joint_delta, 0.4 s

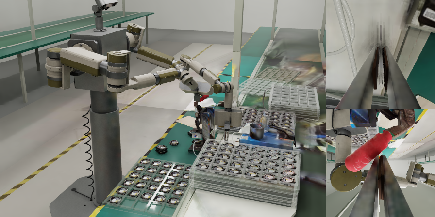R joints -6 72 -84 -58 -33 -43, 508 110 310, 2 88 -47, -100 3 0, 0. L joints 17 84 -45 -79 76 39, 626 208 31, 0 0 -100, -98 -19 0, 6. Camera 946 -1677 896, -32 88 -34, 94 34 0

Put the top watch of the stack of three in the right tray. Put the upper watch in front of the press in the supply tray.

R500412377378501635542 L484482468494515489520
